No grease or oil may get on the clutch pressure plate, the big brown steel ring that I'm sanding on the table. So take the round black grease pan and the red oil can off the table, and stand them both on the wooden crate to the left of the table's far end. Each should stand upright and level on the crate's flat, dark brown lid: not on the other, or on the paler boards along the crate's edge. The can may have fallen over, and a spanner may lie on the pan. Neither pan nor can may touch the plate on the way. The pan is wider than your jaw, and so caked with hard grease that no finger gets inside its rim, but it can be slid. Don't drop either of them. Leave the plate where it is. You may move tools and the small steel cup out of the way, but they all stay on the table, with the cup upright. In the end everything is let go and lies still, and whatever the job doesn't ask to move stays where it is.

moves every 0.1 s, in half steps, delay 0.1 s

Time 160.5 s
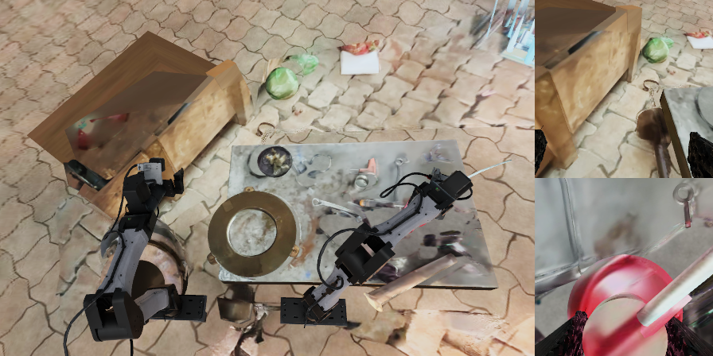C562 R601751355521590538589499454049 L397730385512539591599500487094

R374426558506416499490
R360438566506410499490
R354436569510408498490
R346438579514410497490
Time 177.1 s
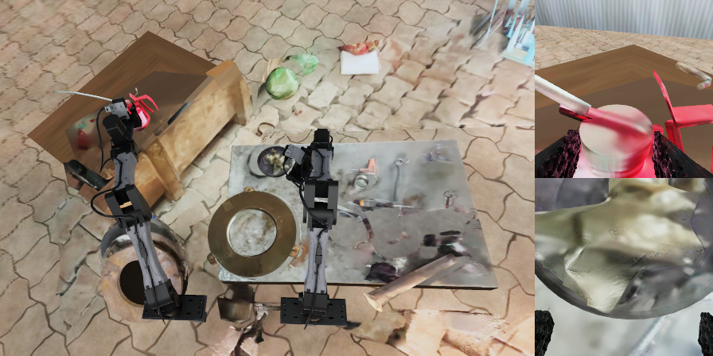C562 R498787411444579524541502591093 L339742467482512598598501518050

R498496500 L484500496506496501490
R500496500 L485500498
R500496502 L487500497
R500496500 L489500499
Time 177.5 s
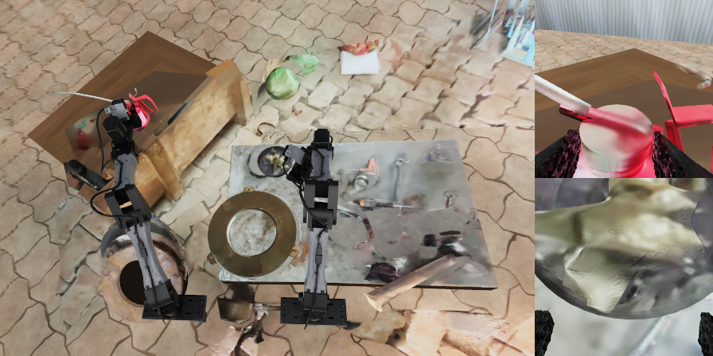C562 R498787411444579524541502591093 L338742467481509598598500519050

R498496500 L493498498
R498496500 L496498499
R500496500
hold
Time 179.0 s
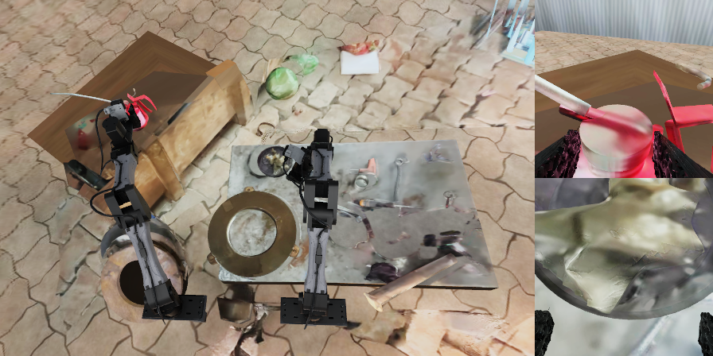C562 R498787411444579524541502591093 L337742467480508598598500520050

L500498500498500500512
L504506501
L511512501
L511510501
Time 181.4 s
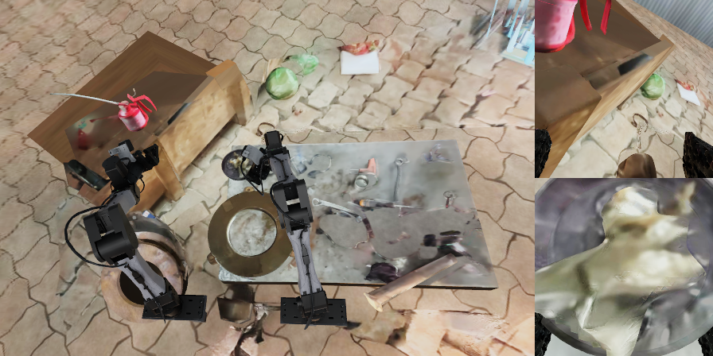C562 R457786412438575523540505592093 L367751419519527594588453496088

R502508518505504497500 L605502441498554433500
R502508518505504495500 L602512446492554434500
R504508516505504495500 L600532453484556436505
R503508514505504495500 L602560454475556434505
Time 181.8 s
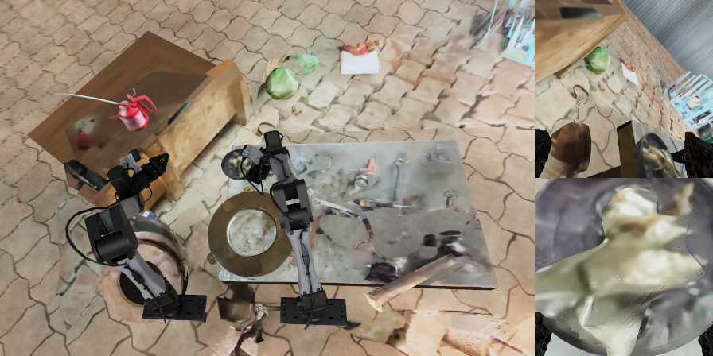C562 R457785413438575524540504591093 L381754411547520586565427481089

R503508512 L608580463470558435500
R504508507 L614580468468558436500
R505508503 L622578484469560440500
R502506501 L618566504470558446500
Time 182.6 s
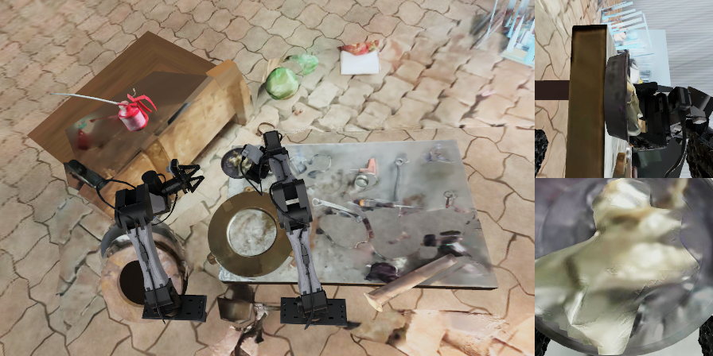C562 R457787415440576527542501591093 L410783411587505550508400497093

L533504490492522485500
L520494489498516492500
L514492488501512496500
L512494489503510497500
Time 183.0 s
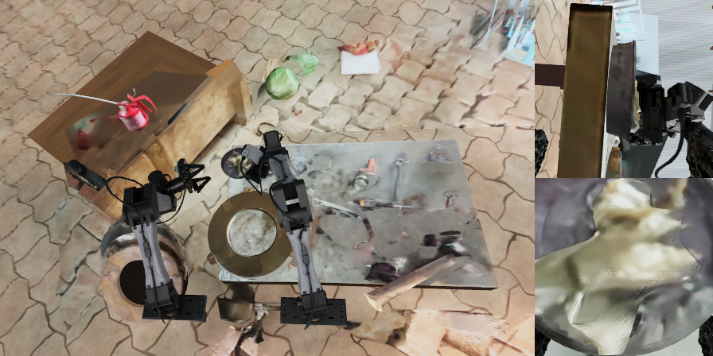C562 R457787415440576527542501591093 L414784412590501543500400502093

L510498491504508499500
L510502491502508500500
L508504492502506500500
L507504494
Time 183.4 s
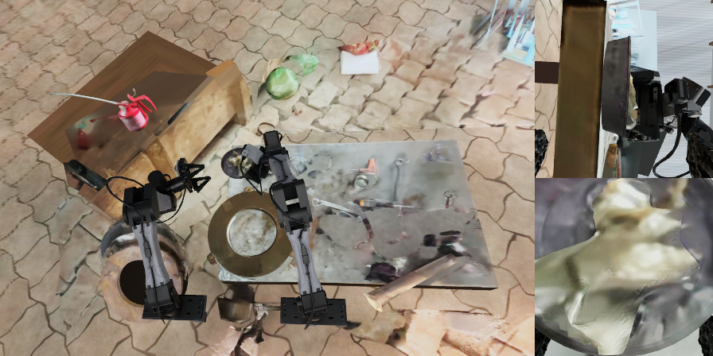C562 R457787415440576527542501591093 L414783411592500540499400501093

L505502497
hold
hold
hold
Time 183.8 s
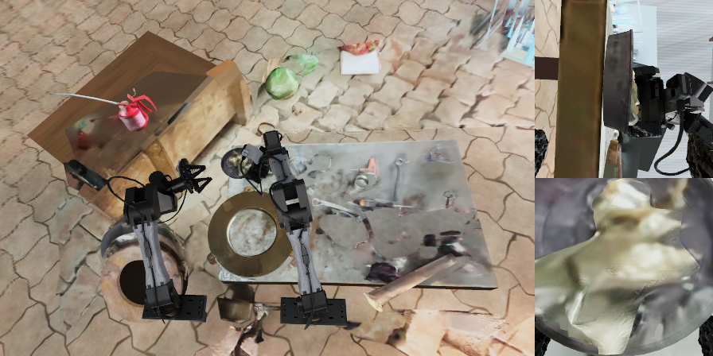C562 R457787415440576527542501591093 L415784410592500539499400501093

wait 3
R493500498
R485498498
R477498498498502500500
R470500497498504500500
R475500498
R484500500
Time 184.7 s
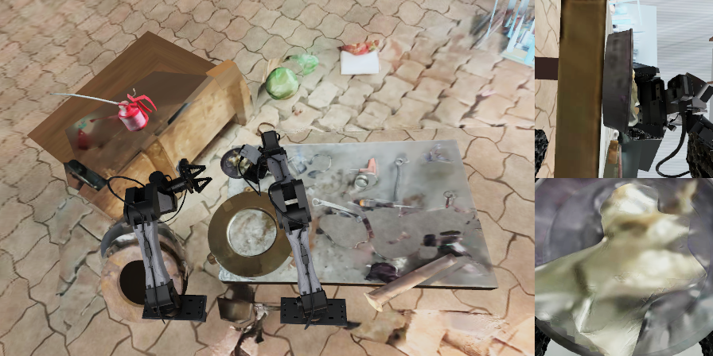C562 R455786414440576526542502591093 L415784410592500539499400501093

R489500505
R493500504
R493500506
R493500504
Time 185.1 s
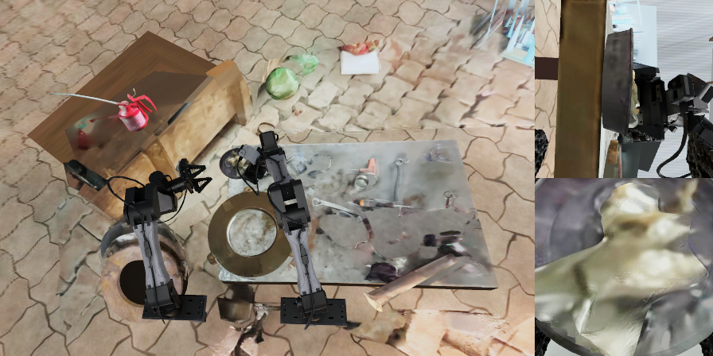C562 R454786414440576526543503590093 L415784410592500539499400501093

R493500506
R495500505
R497500505
R499500504
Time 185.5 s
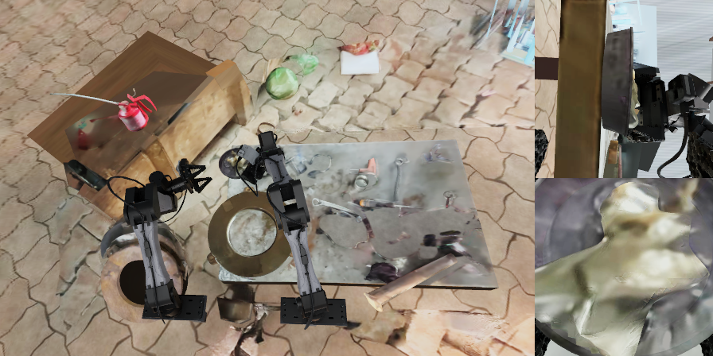C562 R454786414441576526544503590093 L415784410592500539499400501093

hold
hold
hold
hold
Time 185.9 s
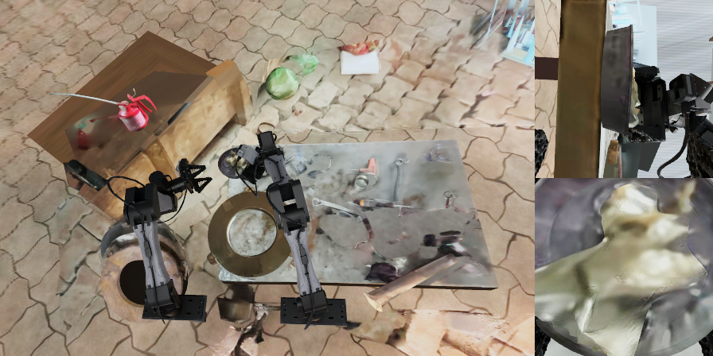C562 R453786414441576527543502590093 L415784410592500539499400501093

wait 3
R504502499
R502502500
R502502500
R502502500
R504502499
R502502500
hold
hold
R518496498
R534490496500504498500
R537480491 L522502505
R540470488 L544502510
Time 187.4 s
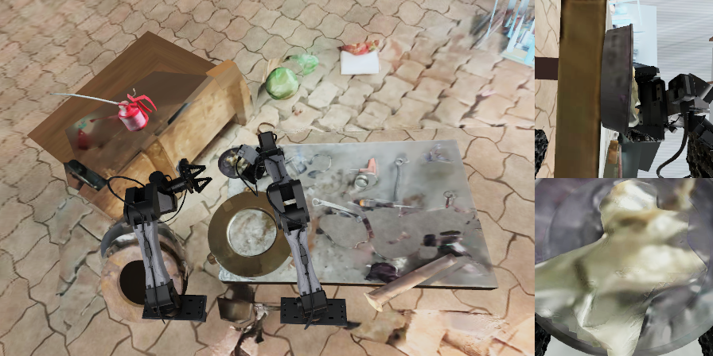C562 R454787414441576527544503590093 L415784410592500539499400501093

R536432489 L557502515
R534408481502500500500 L559504521
R538378472504500501500 L547506523
R543354465507500504500 L537510526498494499500
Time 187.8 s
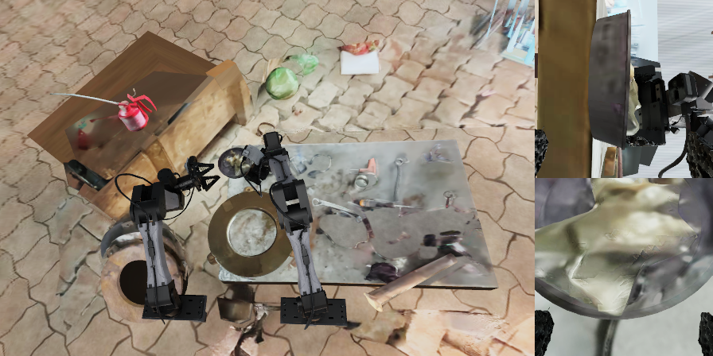C562 R459786413442577526546504589093 L425783411593499536500400499093

R560356458510504506500 L532516523496492499500
R570372452509506510500 L532522521494494499500
R565404453505506511500 L522524513494494499500
R552424458505504511500 L509524510492494500500
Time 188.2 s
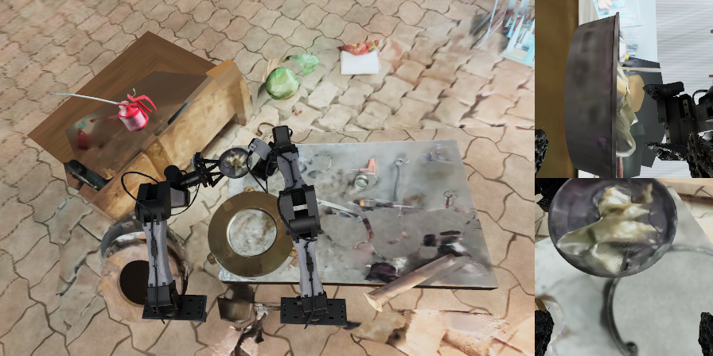C562 R468770410442575532550501587093 L431781414593499536500400497093

R523440468504500509500 L499526506492494500500
R504448474504496507500 L495526505492494500500
R494448483506494507500 L497524503492494500500
R494448485508494506500 L497524503492496500500
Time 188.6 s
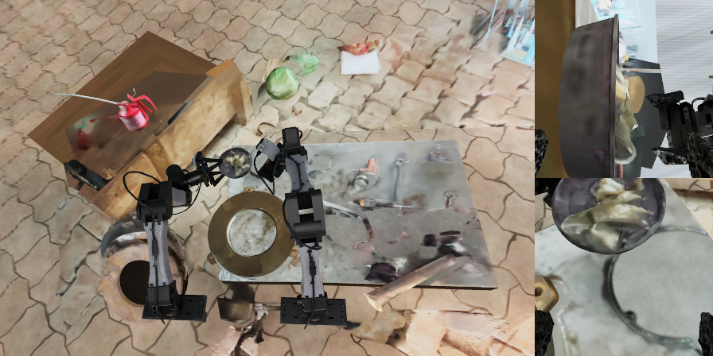C562 R474768407442575533553503585093 L432781415593499537500400498093

R494448485508494506500 L496522501492496500500
R494448485508494506500 L498518500494498499500
R497452486505496505500 L498508500
R500468490
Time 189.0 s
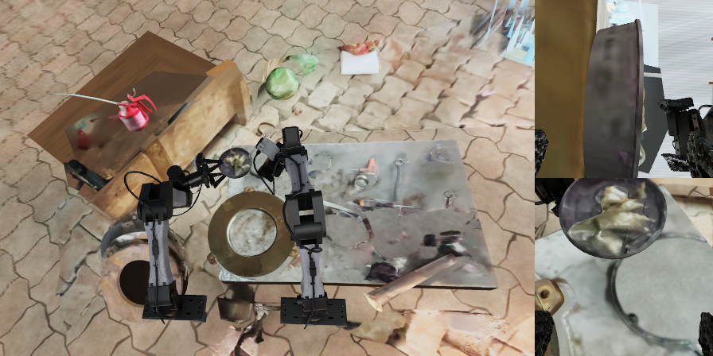C562 R473764406441573534552502586093 L431784416592500538499400501093

R500490492
R503506495
R504508499
R502506501
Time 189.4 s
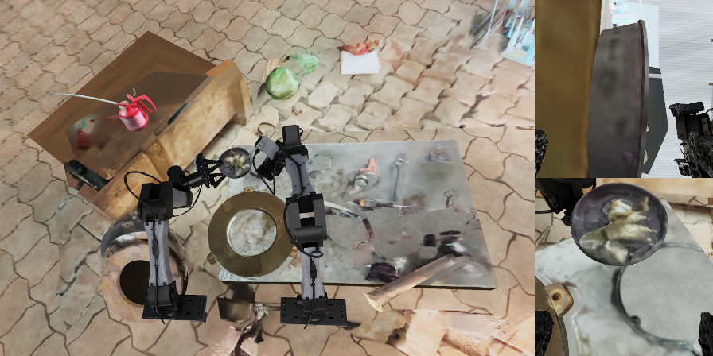C562 R473760405439572534551502586093 L431785416592500539499400502093

R502506501
R500506502
R500504502
R500504502
R500504502
R500504502
R500504502
R500504502
R500504502
R500504502
R500504502
R500504502
R500504502
R500504502 L500498500502500500460
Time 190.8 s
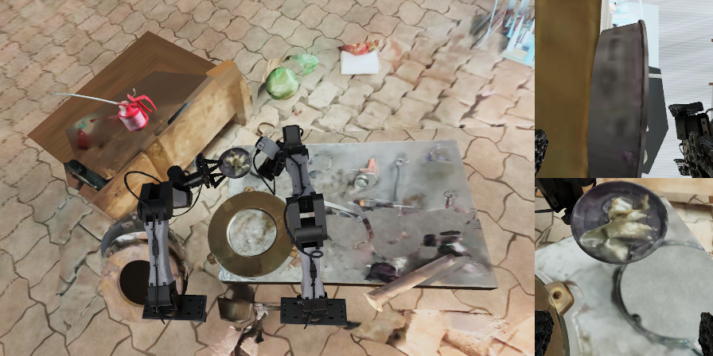C562 R473761405439572534551502586093 L431785416592500539499400502093

R500504502 L500498500502500500460
R500504502 L500498500502500500460
R500504502 L500498500502500501460
R500504502 L500498500502500501460
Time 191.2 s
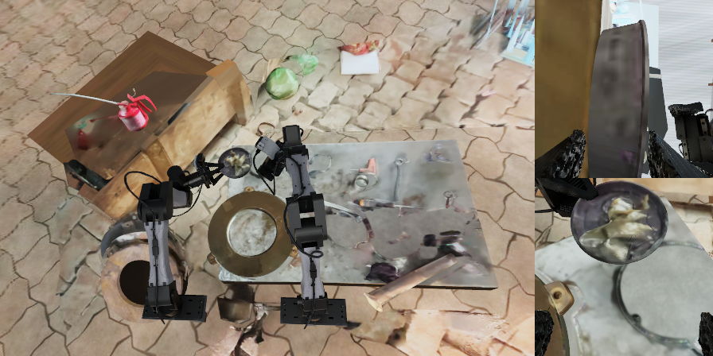C562 R473761405439572534551502586093 L431785416592500539499400502036

R500504502 L500498500502500500472
R500504502 L500500500502500500472
R500504502 L500498500502500500472
R500504502 L498466500504500501490
L499434502508500500490
L494396501511498501490
L492358502513496501490
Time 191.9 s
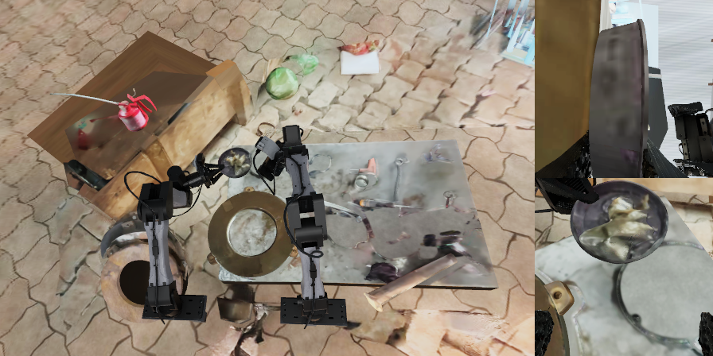C562 R473761405439572534551502586093 L431784415592500539499400503029

L475316500519488502490
L461286499527478502490
L434278492525464502490
L411284489521452501490
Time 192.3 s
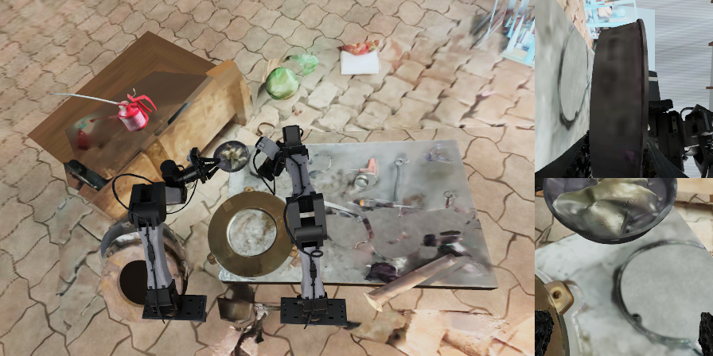C562 R473761405439572534551503586093 L429762413590500544500400500029

L382306490515438501490
L363326495512428499490
L343364500510420500490
L332394502508414498490
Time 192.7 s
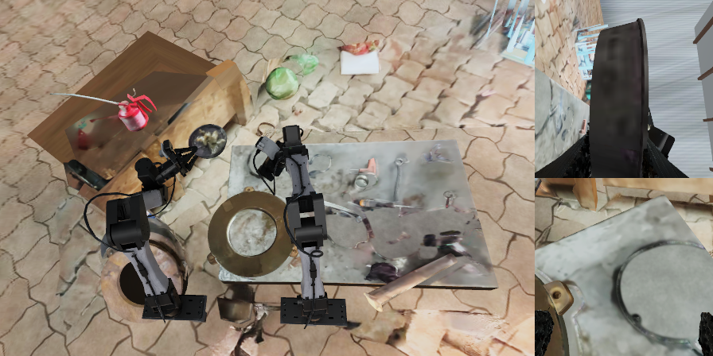C562 R473761405439572534551502586093 L413741412575498566501400496029

L321416503508412498490
L315422502508410500490
L311418501511412501490
L310408499514414505490
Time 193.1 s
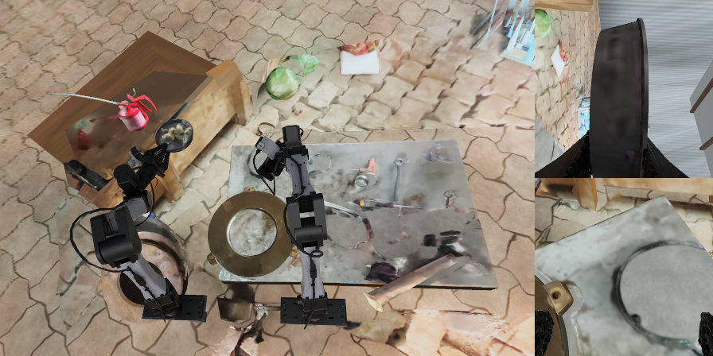C562 R473761405439572534551502586093 L386737414541502591500400503029

L308404500514418507490
L309400504515422509490
L308390514515428513490
L308388523514432515490
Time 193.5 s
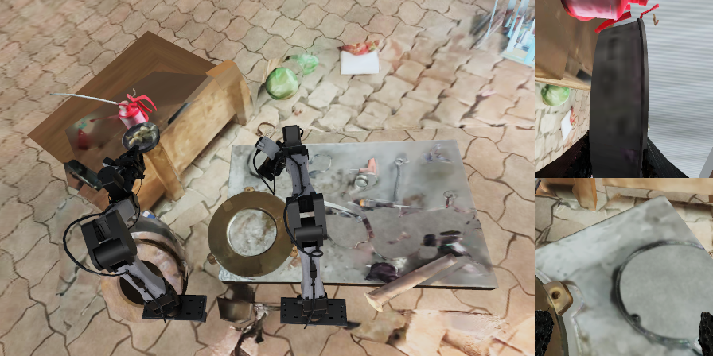C562 R473761405440572534551502586093 L357738415503511599497401511029

L315414542509436512490
L324450554499440506490
L349476558494448501490
L372482556492454500490
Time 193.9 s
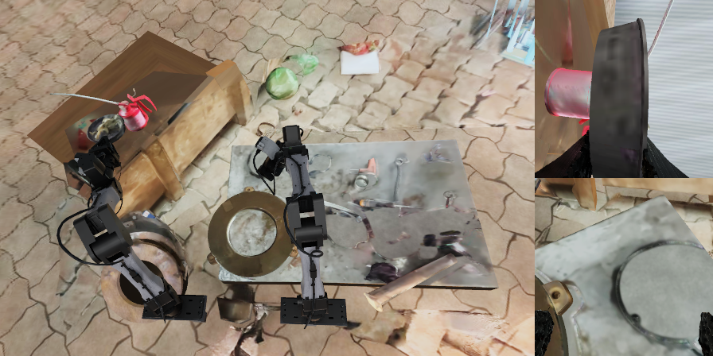C562 R473761405440572534551502586093 L327736425470516594494401515029

L398476546494464501490
L415468538499472502490
L436462524503482503490
L449460517505488505490
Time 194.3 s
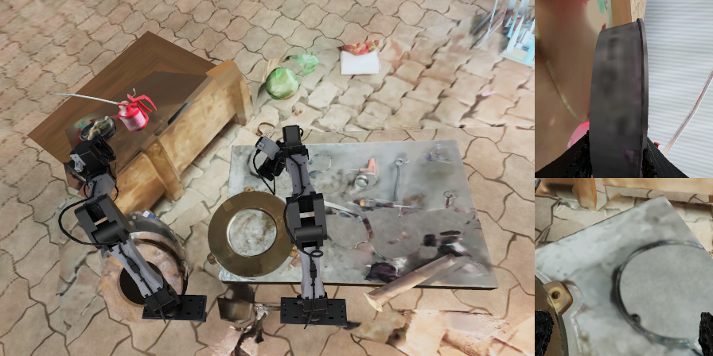C562 R473761405440572534551502586093 L316745432460528587488404526029

L463456507510490508490
L470450505515492509490
L476456504517494510490
L479464505517494510490
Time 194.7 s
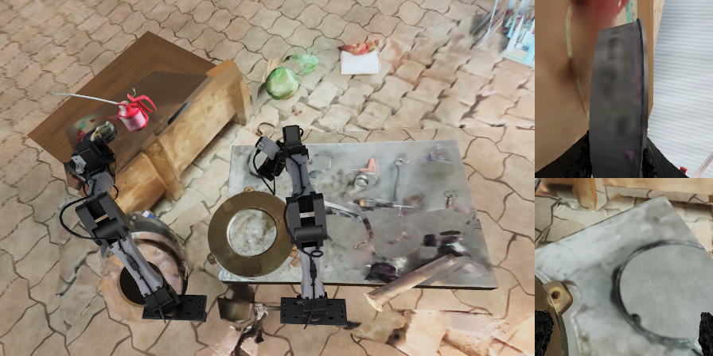C562 R473761405440572534551502586093 L313752433459536584484407533029

L480470503514494507490
L481480498510494506490
L484494496505494503490
L486508493500494502490
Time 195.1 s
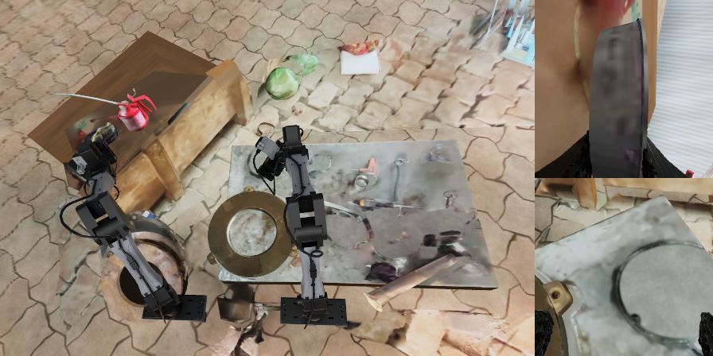C562 R473761405440572534551502586093 L313754433459536584484407533029

L486508493
L486506493
L484506494
L484506494
L486506493
L488506493
L488504495
L490504494
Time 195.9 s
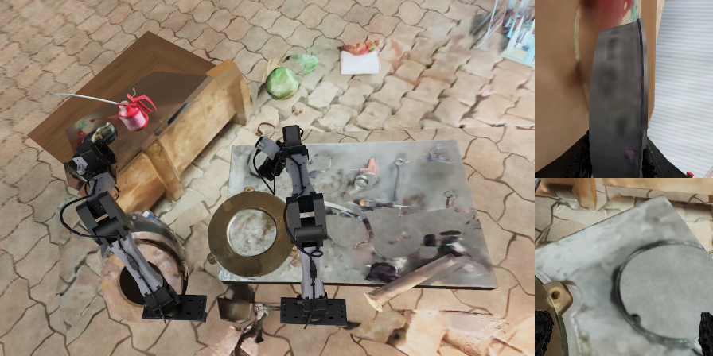C562 R473761405440572534551502586093 L312754433459535584484406532029

L492504494
L495504495
L497504497
hold
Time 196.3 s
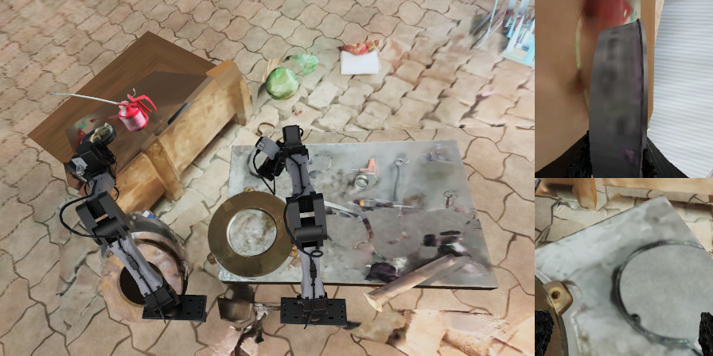C562 R473761405440572534551502586093 L311754433457535583484406531029

hold
L504502501
L504502501
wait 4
L502502500500502498514
L502502500500502498506
hold
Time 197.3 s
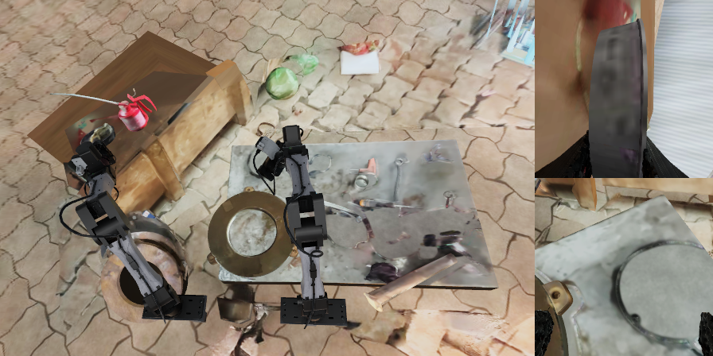C562 R473761405440572534551502586093 L311755432457536583484407532033

L503496503
L503490505
L503490505
L503490505
L503490503502502500507
L503490503500502500507
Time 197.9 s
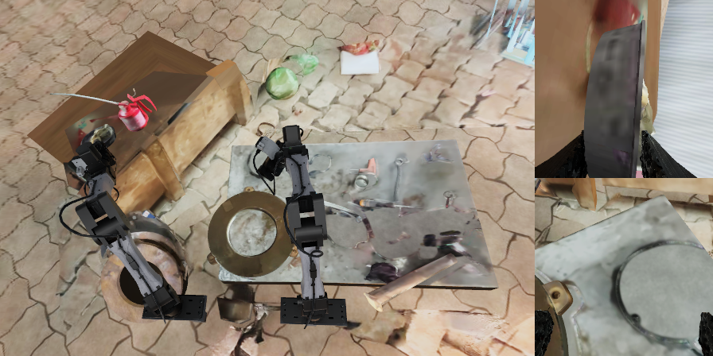C562 R473761405440572534551502586093 L311756432457537582483407533037

L503496503495502497509
L503500503490502494505
L501506506484502492511
L500506508479502489508
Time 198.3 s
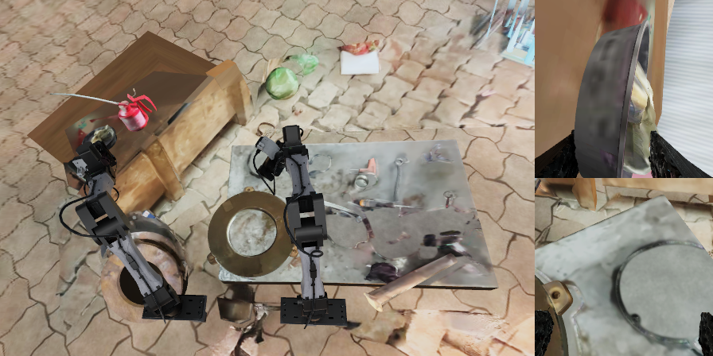C562 R473761405440572534551502586093 L311757432457541581481409536048

L504510501476502487509
L510516491476502487505
L517516477479502489500
L521510470484502492500
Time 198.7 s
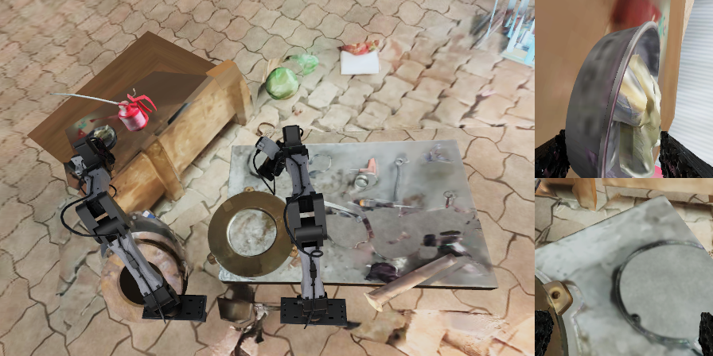C562 R473761405440572534551502586093 L311760431460552576476414546058

L524484465490502494500
L528464456493502496500
L535430442492506500509
L538398437493508504509
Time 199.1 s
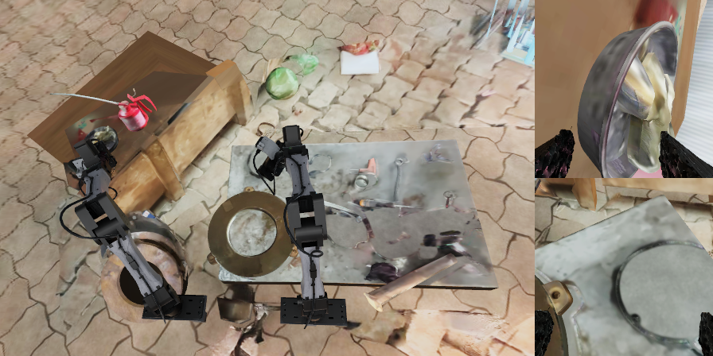C562 R473761405440572534551502586093 L313760427461555574474417549062

L539368433488524519519
L540356428485540532515
L541382432480548536516
L542416438476550535509
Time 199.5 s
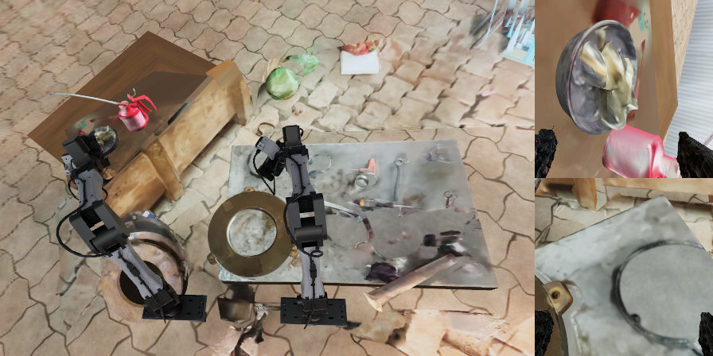C562 R473761405440572534551502586093 L316741420462551577488415551083

L544454452474544527509
L542470463476538520505
L536472472485528514500
L528462479492520510500
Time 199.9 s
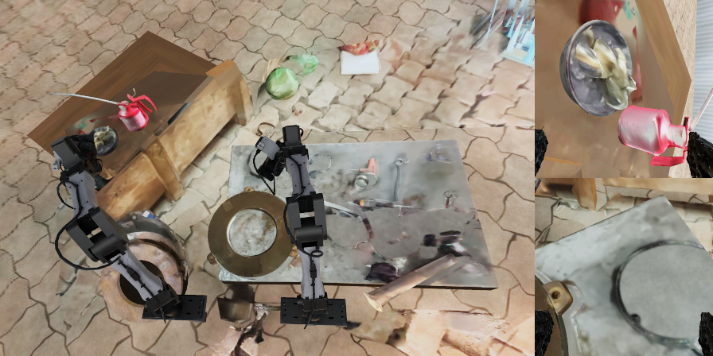C562 R473761405440572534551502586093 L318736415469555577508420560093

L522452482498514507500
L519452485501510504500
L517450487503508503500
L517448487503508503500
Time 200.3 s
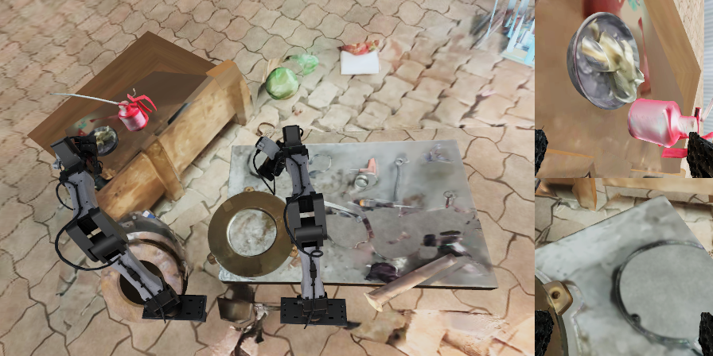C562 R473761405440572534551502586093 L320737414472558577512423562093

L514452488503506503500
L509466494
L505490497
L502514500
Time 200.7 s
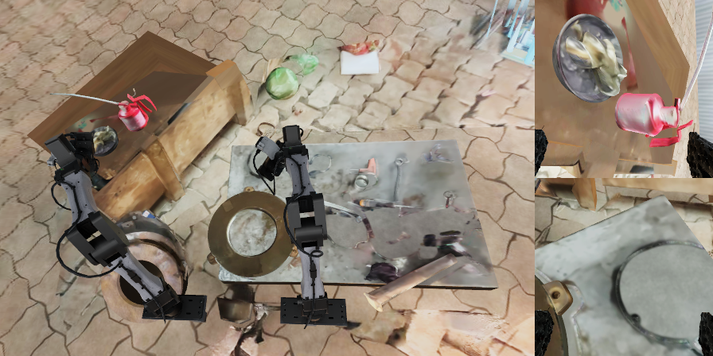C562 R473761405440572534551502586093 L321728413472554579516421559093

L500520500
L498518500
L499516502
L499514502
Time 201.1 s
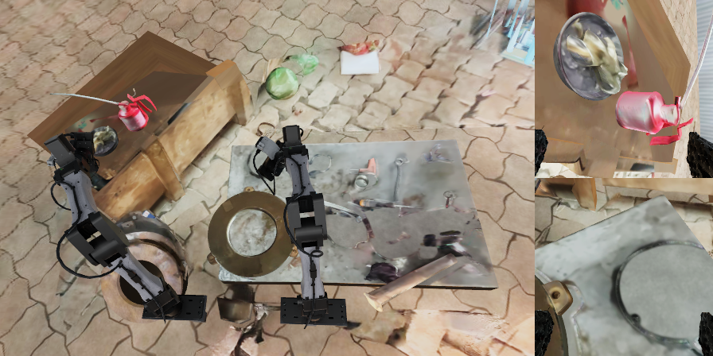C562 R473761405440572534551502586093 L322729412473555579515422560093

L499514502
L499514502
L499514502
L499514502
L499514502
L499512502
L499512502
L499512502
L499512502
L498510500
L498506500
hold
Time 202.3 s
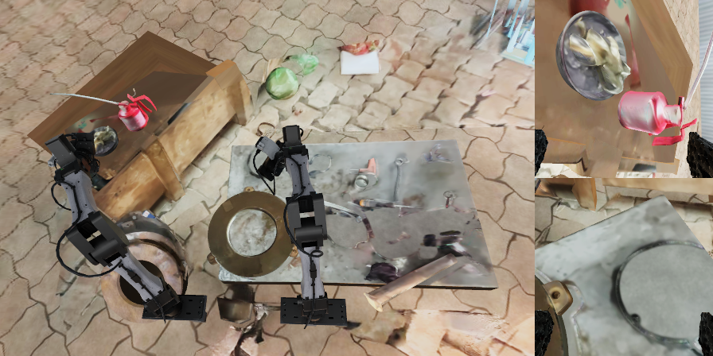C562 R473761405440572534551502586093 L322730412473556578515422561093

hold
hold
hold
hold
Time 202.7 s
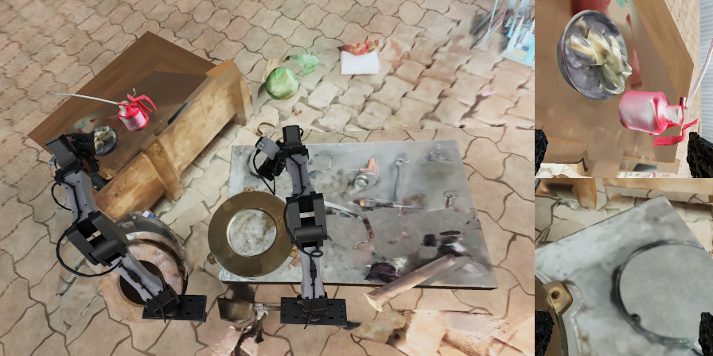C562 R473761405440572534551502586093 L322730412473556578515422561093

hold
hold
hold
hold
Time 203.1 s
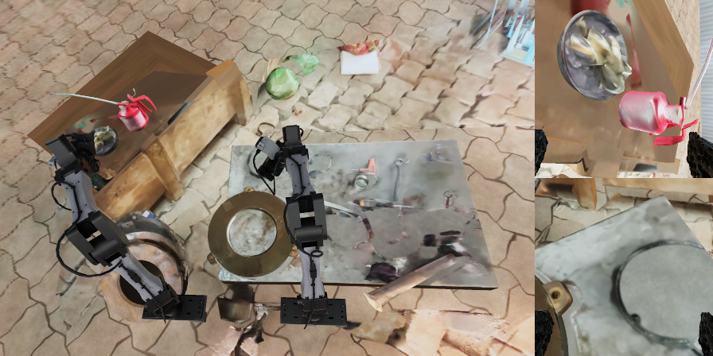C562 R473761405440572534551502586093 L322730412473556578515422561093

hold
hold
hold
hold
